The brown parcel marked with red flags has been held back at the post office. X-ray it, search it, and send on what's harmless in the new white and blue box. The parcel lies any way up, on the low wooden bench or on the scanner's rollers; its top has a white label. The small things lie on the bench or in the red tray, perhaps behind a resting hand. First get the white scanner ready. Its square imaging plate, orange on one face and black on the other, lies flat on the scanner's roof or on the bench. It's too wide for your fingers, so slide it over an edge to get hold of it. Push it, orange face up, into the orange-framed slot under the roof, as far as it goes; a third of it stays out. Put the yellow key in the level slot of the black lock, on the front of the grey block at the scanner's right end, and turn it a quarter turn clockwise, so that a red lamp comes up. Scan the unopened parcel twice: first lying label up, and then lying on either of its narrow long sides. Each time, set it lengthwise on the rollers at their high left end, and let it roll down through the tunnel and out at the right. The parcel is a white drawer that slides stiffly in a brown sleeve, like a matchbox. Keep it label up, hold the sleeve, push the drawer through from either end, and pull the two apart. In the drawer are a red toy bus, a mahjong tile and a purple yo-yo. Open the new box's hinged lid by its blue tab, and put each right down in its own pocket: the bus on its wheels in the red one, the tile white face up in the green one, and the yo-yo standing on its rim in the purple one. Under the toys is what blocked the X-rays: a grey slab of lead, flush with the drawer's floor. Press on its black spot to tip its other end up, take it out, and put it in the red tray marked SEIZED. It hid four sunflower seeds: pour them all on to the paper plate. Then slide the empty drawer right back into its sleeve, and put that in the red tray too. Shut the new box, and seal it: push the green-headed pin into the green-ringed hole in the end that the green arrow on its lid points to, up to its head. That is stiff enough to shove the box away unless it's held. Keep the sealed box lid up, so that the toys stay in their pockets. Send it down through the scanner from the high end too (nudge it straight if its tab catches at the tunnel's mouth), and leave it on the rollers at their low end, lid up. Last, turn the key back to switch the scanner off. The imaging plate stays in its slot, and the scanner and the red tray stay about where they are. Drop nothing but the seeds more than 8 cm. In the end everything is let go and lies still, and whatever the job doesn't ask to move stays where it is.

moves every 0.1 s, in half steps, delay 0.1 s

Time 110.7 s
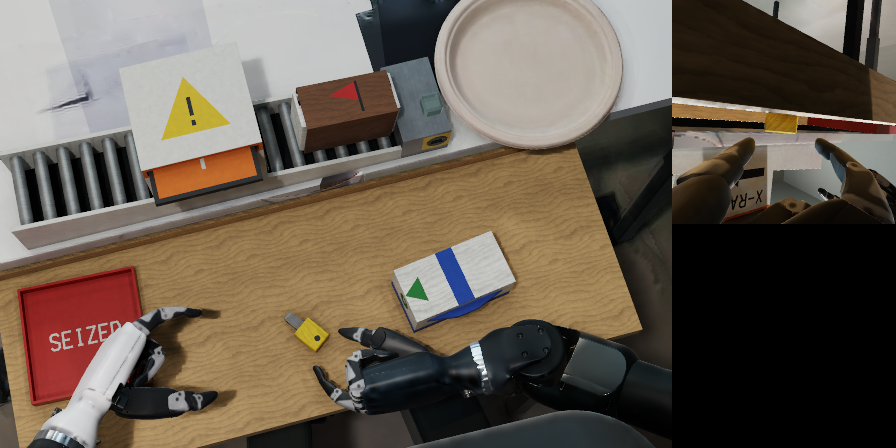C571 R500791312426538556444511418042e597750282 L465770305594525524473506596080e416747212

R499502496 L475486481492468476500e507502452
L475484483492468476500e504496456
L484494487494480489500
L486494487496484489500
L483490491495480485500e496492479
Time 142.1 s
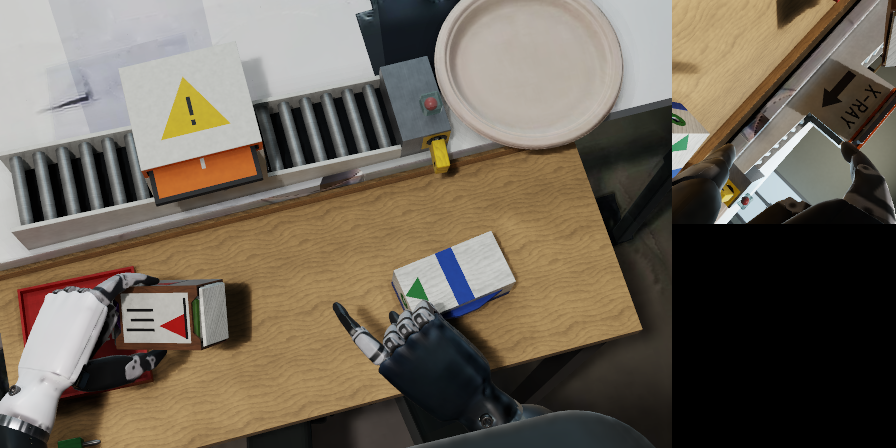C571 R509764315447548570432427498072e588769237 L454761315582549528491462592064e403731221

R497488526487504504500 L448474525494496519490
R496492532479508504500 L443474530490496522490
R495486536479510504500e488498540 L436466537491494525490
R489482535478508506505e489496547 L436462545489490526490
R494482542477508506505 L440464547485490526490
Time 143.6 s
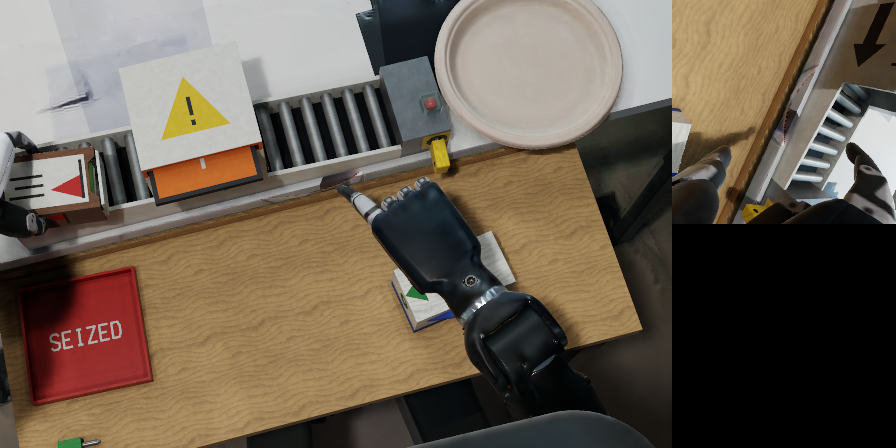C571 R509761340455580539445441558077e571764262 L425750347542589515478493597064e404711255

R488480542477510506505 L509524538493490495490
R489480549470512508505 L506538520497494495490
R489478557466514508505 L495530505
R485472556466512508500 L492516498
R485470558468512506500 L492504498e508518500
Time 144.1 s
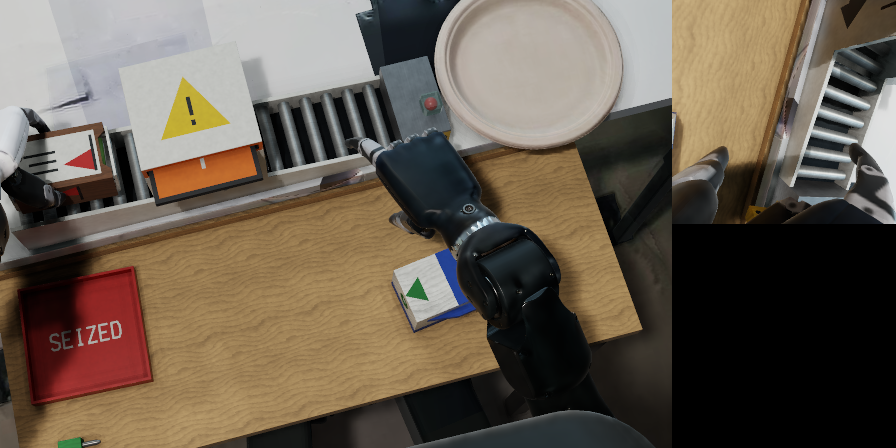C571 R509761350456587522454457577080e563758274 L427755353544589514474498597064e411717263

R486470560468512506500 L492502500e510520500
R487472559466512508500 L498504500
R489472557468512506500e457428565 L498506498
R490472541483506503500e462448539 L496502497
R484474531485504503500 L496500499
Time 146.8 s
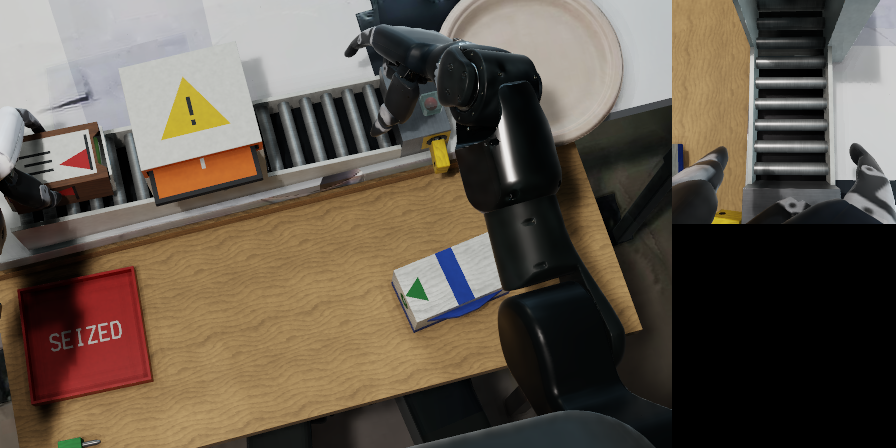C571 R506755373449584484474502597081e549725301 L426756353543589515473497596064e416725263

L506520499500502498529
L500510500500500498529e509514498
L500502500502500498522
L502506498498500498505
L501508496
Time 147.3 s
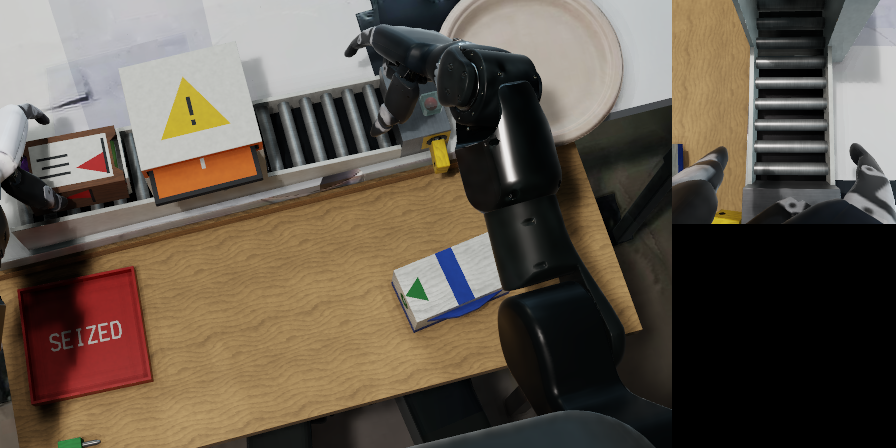C571 R506755373449584484474502597081e549725301 L427756354544588516474495596082e418727263

L501508496
L500506498
L495476495
L489444494
L487436495507502507500
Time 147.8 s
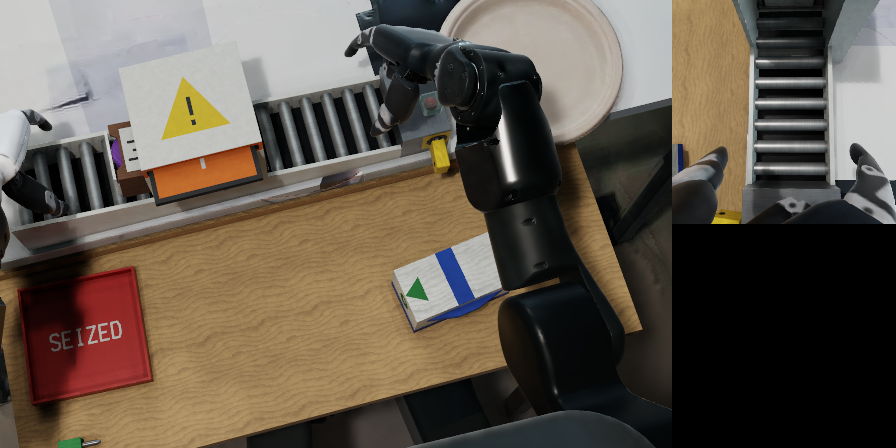C571 R506755373449584484474502597081e549725301 L427756352545589513475499597082e417727263

L488440498514504513500
L501474484519510520500e501530476
L509496475521512527500e508554461
L528518459520514524496
L536522452520516524500
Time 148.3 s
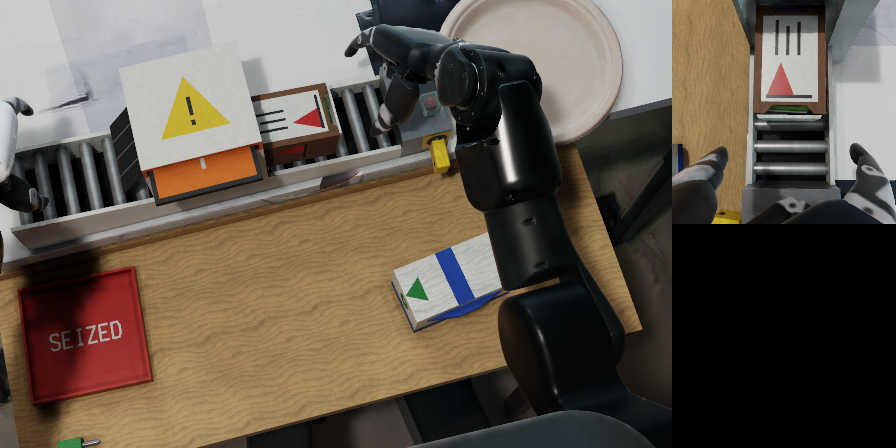C571 R506755373449584484474502597081e549725301 L427746350531592524483481597082e416729258

L537518444521516527500
L536516438521514527500e519568432
L545516435519514526500e531574433
L553520435519514520500
L542518451510510512500
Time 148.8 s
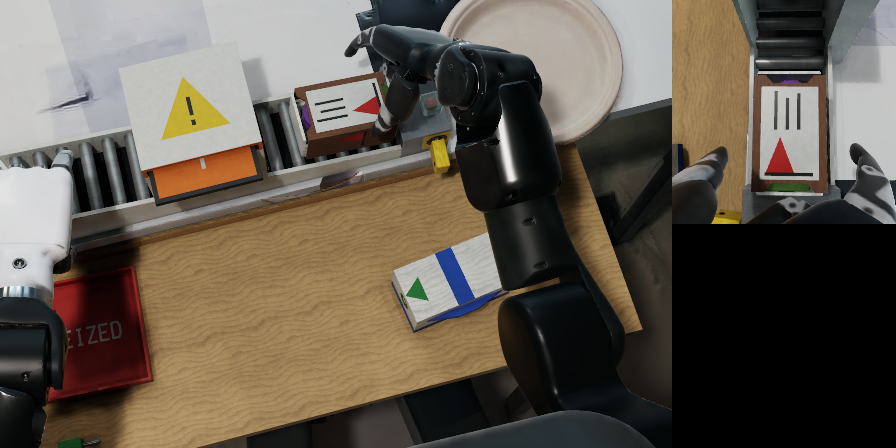C571 R506755373449584484474502597081e549725301 L436748337512591539502460592082e418742244

L539516455511510514500e531546453
L546510452515512519500e543552447
L551512455512512512500
L551516455512510512494
L556512454515510517494
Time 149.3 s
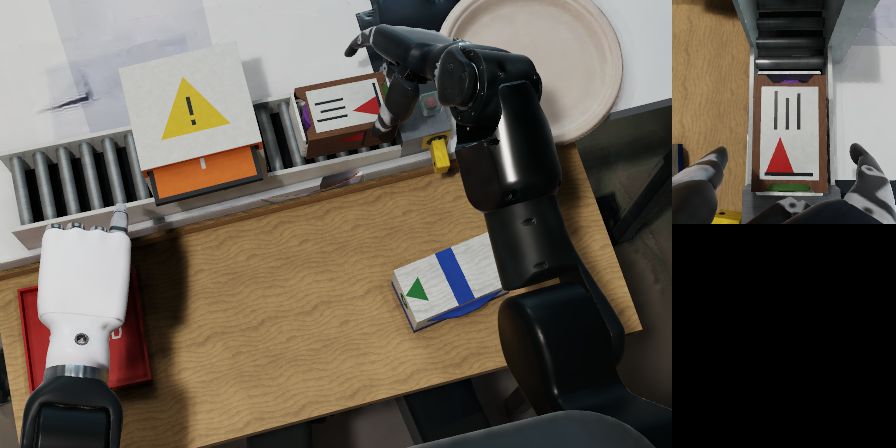C571 R506755373449584484474502597081e549725301 L447750326501587550517451585081e426753231

L560512454513512515500e542536449
L563518457511512514500e548536450
L565516460513510517500
L568516462513512515500
L572516465513512515500
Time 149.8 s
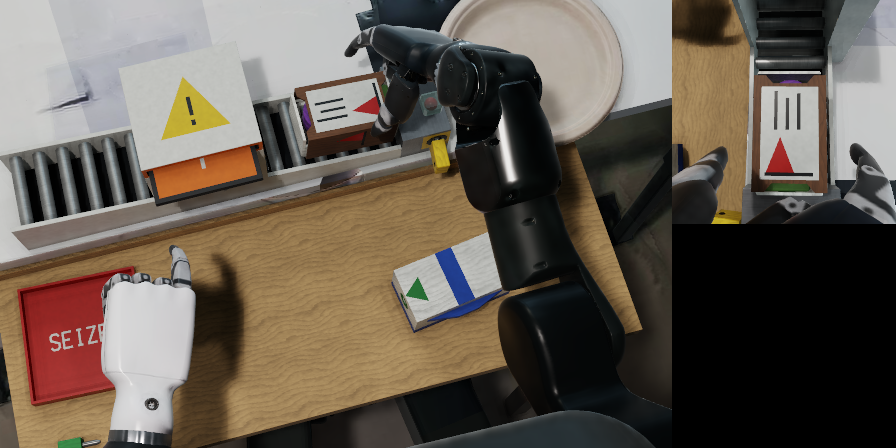C571 R506755373449584484474502597081e549725301 L461752317493579561533444576078e435760221

L573518469513512517500
L579518470511512514500
L578520476511512514500
L579520481511512514500
L574522484510510514500
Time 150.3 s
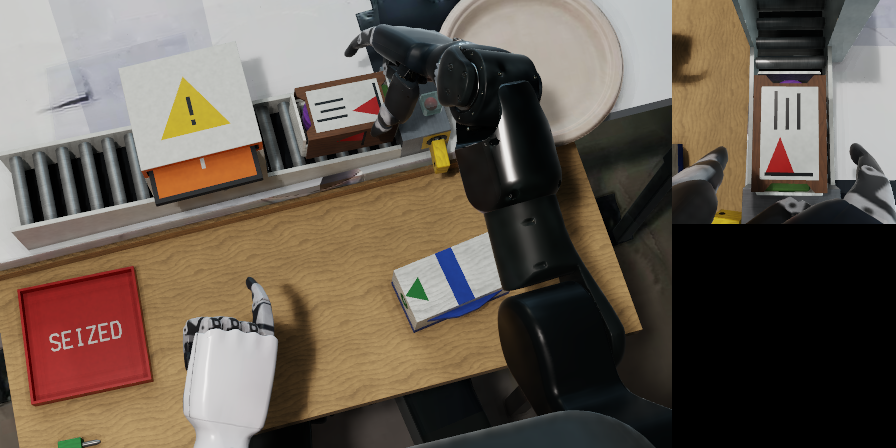C571 R506755373449584484474502597081e549725301 L477754311487569571547441565078e444764214

L553514490505506507500
L542512496503506505500
L537506499507504507500
L537508499507504507500
L533508500505504505500
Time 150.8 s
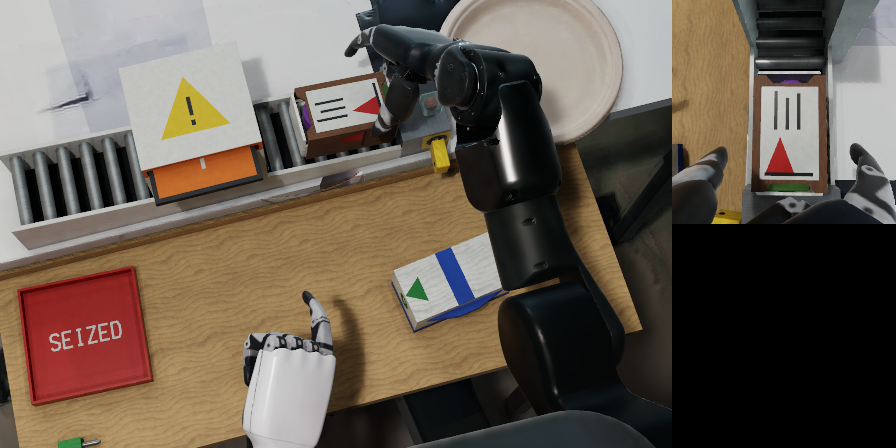C571 R506755373449584484474502597081e549725301 L488757310485563576556442559078e451767212

L524506501504504503500
L520504500504502503500
L516502499504502503500
L518504499504502503500
L516502501504502503500e520504494
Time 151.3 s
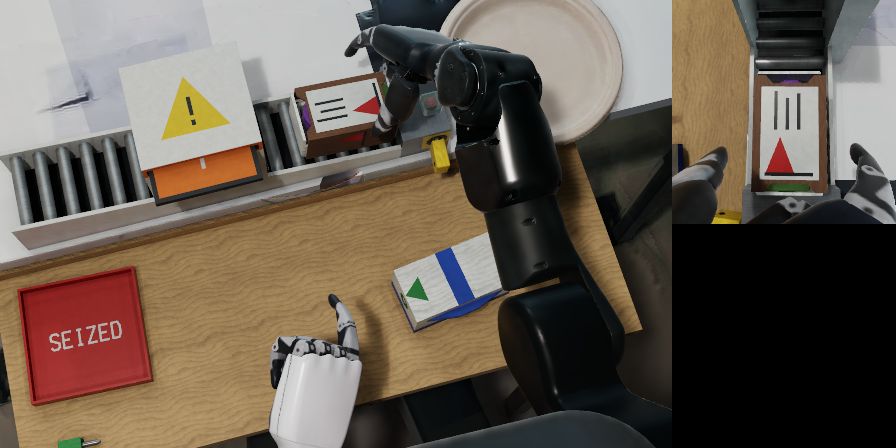C571 R506755373449584484474502597081e549725301 L494758310484560578559442556077e455768212

L516502501502502502500
L510502500
hold
hold
hold
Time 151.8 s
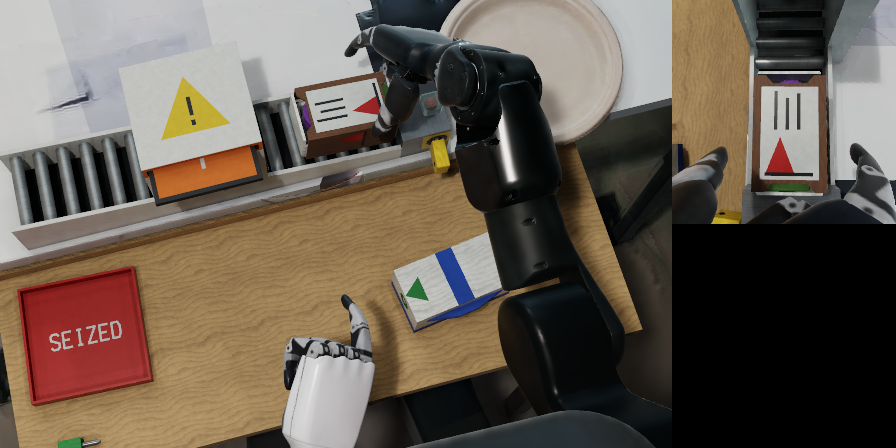C571 R506755373449584484474502597081e549725301 L496758310485560579560442555077e458768211

hold
R500516500
R500534502
R498540498
R497540493
R495538493
R493538493
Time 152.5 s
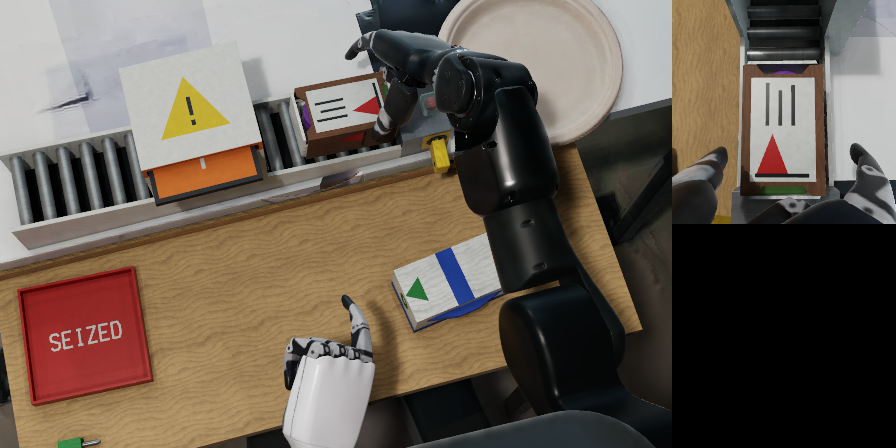C571 R507761374449585486475501597081e549726301 L496758310485560579560442555077e458768211

R495526493
R493514493
R495506495500498500460
R495504495500498500460
R495504495500498500460
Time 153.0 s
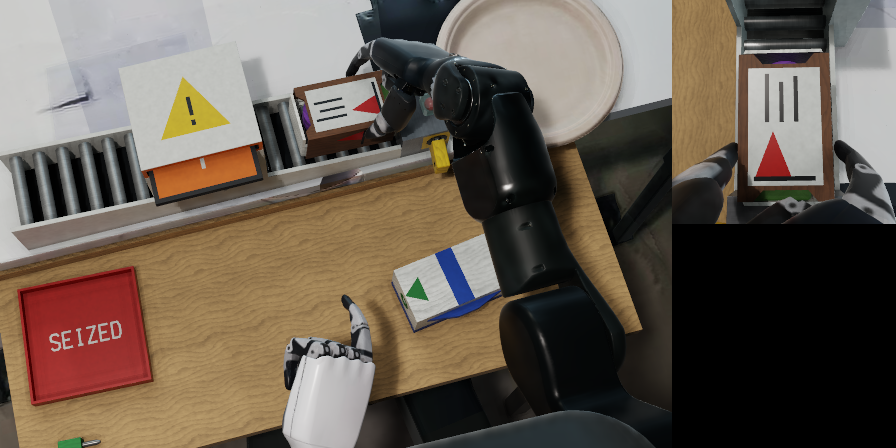C571 R506764374449585485475502597062e549726300 L496758310485559579560442555077e458768211

R495504495500498500460
R495504495498498500460
R497504495498498500460
R499484496
R501466494
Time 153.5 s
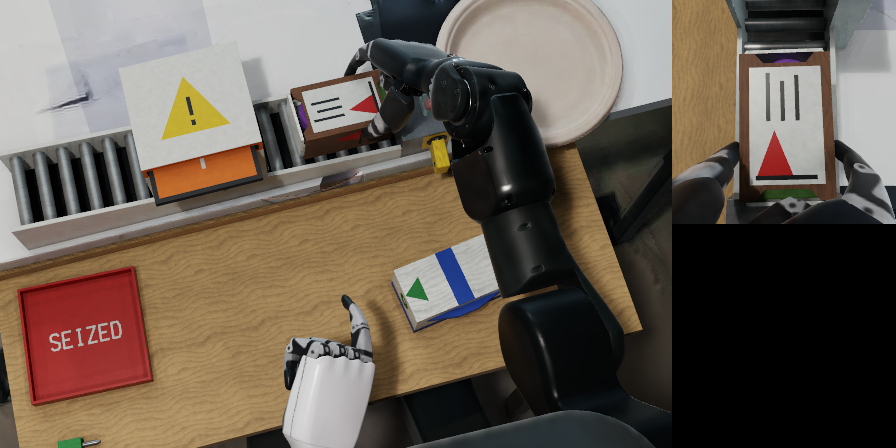C571 R506764373449585485474502597062e549726300 L496758310485559579560442555077e458768211

R500454498
R502446502e482488499
R499458506e484488499
R489468506506500503490
R493480507
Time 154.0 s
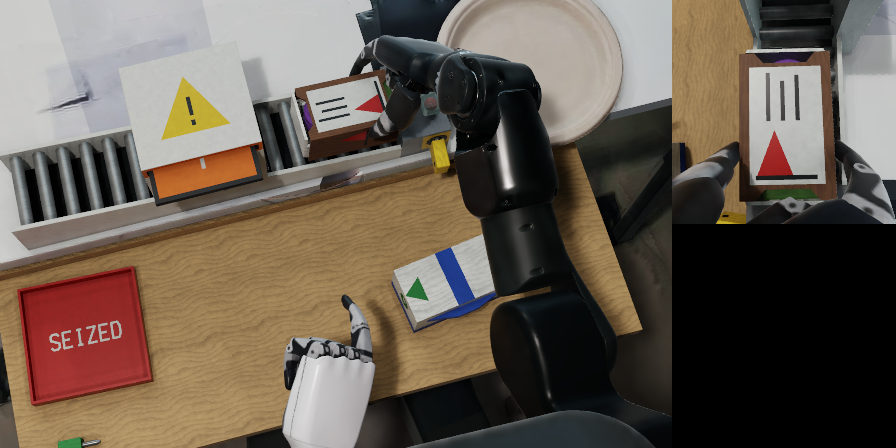C571 R507758372449584483474504597062e547726300 L496758310485559579560442555077e458768211

R497486506
R497486506
R497486506
R497488506
R499490504
R502494502
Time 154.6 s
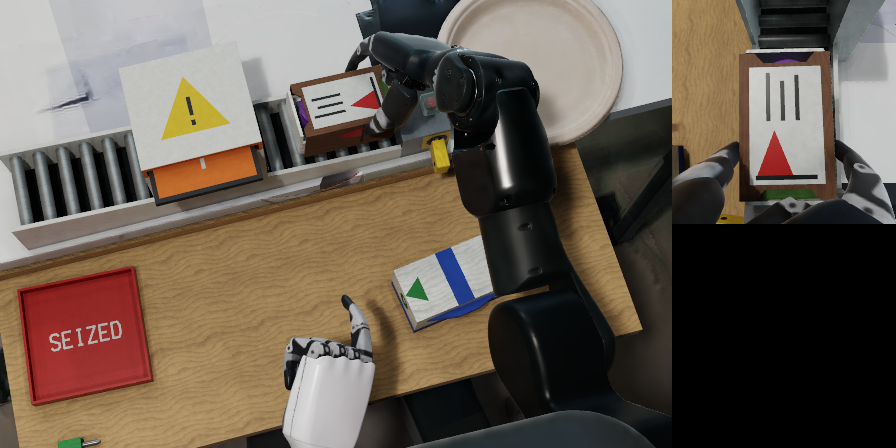C571 R506757372449584484474503597062e547726300 L496758310485560579560442555077e458768211

hold
hold
hold
R521486486500492512490
R542472471499484524490
R547484479501490518490
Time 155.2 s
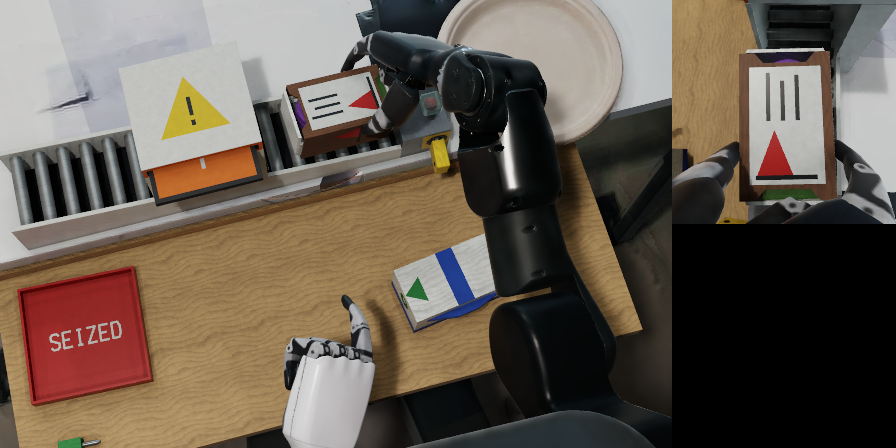C571 R506751369442579480467499594062e549728299 L496758310485560579560442555077e458768211

R553492480499492516490
R543488466495484524490
R534484460493482527490
R528488459489482524490
R508500451485482524490e568530497
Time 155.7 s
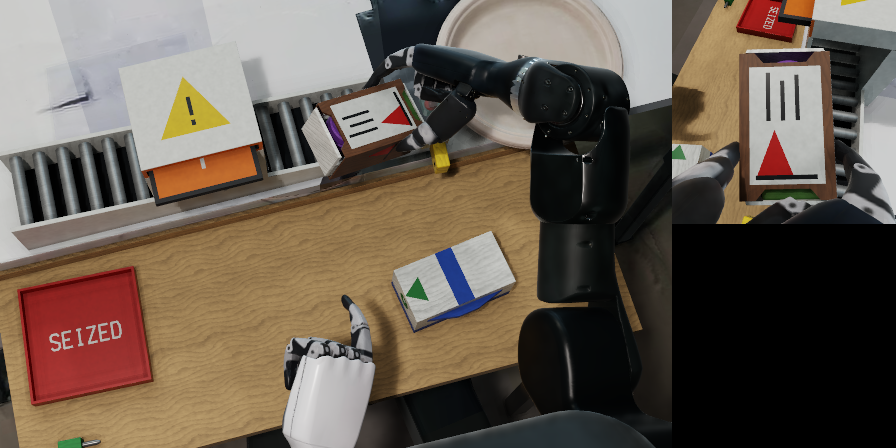C571 R512745360429563467454494589062e556734298 L496758310485560579560442555077e458768211

R511516453480486521490
R503532452476490520490
R489542443472490517490
R488536459480492510490
R483540460480494508490
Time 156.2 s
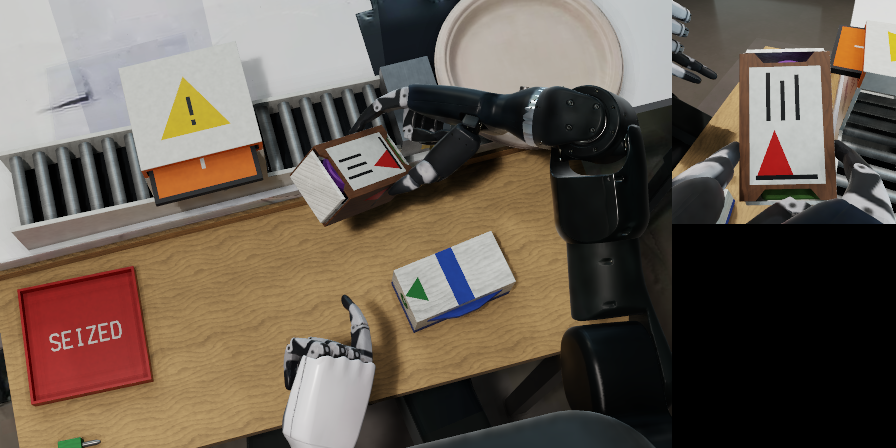C571 R510748348425545451445500583062e564740295 L496758310485560579560442555077e458768211

R475544452477494512490e509530475
R469546447477494512490e511532474
R477558451478496508490
R482558456478500510490
R478554455478500510490
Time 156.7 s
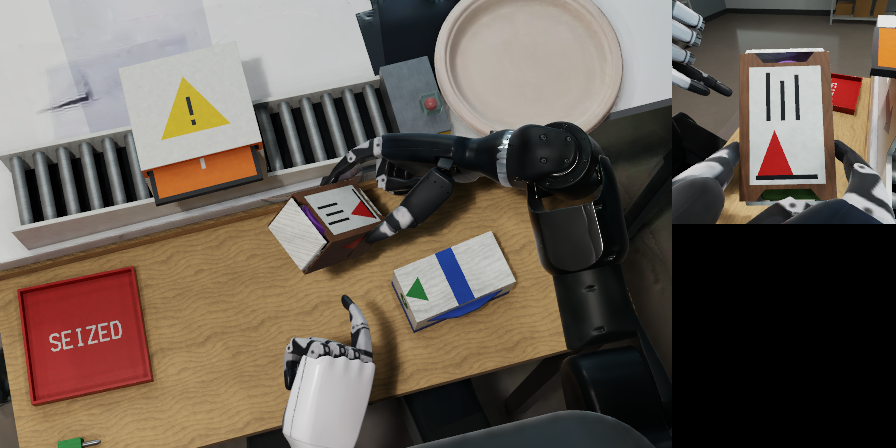C571 R504756339425531442441507581062e565745291 L496758310485560579560442555077e458768211

R477540461482498509490e507524477
R481534470487500506490e514518482
R494534478489502502490
R501530486489504502490
R497526483489502502490
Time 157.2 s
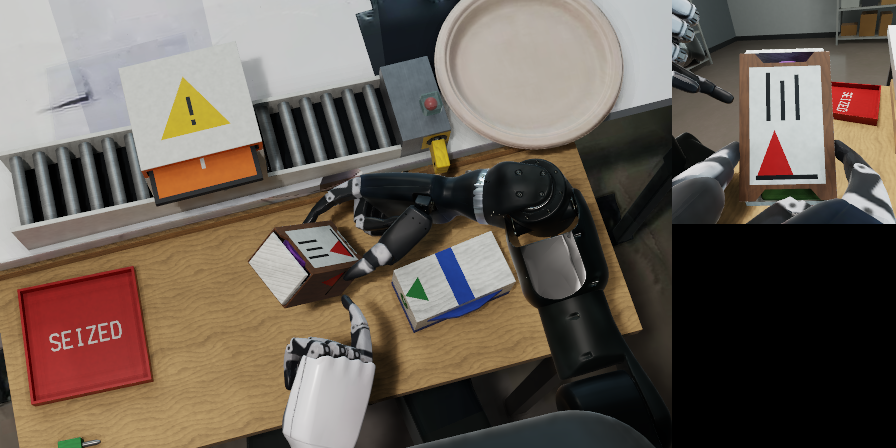C571 R499763332424521439440513579062e565750286 L496758310485560579560442555077e458768211

R495520485491500502490
R493516484493500505490e514508492
R492516486493500503490e516508493
R502522490494502499490
R503518494494504501490
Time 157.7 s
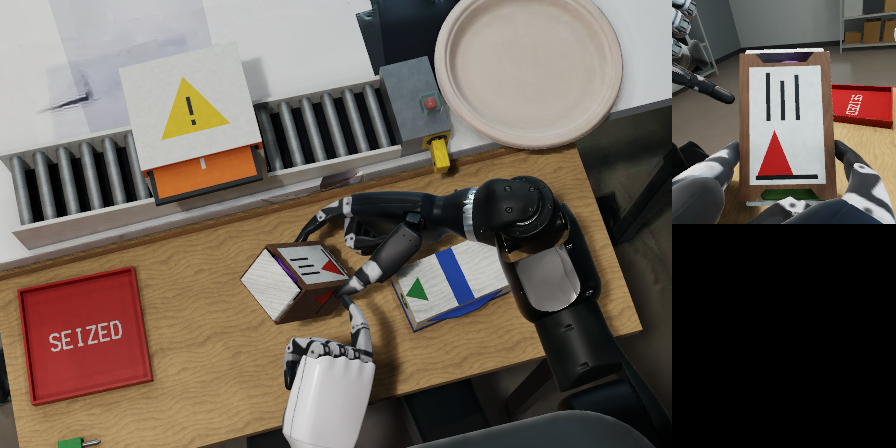C571 R497766328424516437439516578062e566751284 L496758310485560579560442555077e458768211

R502514492
R503508496
R502504498
hold
hold
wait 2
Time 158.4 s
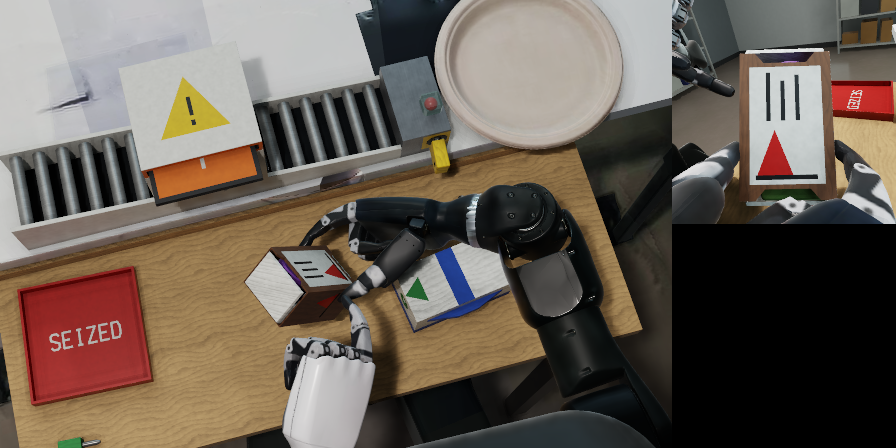C571 R498768328423515438440517578062e567752283 L496758310485560579560442555077e458768212

hold
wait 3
L497512516500502498500
L495520527
L493520527
L495512526
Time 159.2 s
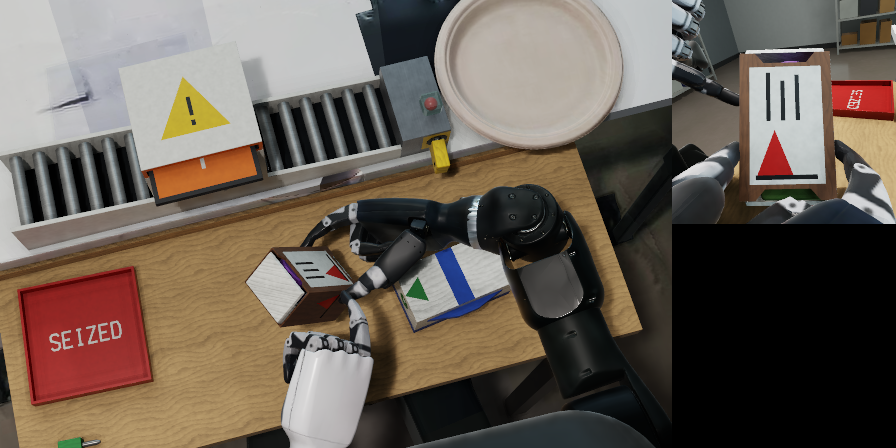C571 R498769328423514438441518579062e567752283 L496762313485560579560443555077e458768213

L496512522
L496512520500502498500e513502505
L499506514e516502499
L498506510
L500510510
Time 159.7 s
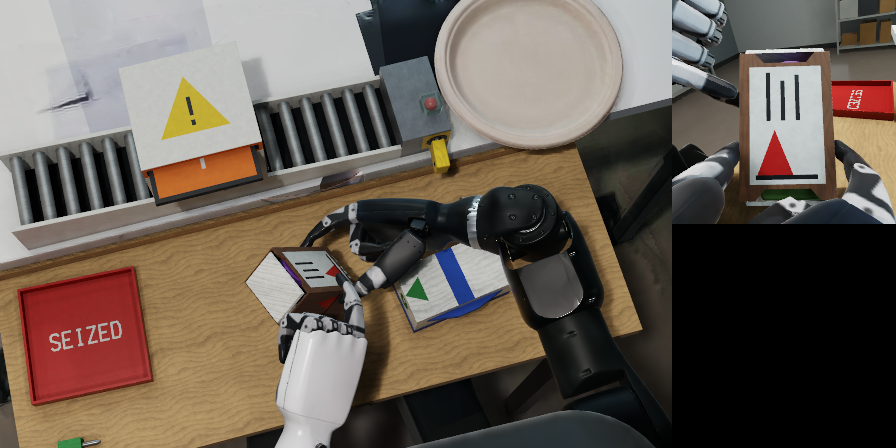C571 R498769328423514438441518579062e567752283 L495764317486559579561442554077e459768215

L500510512
L499508514
L498504512
L499500506e513502498
Le513502496
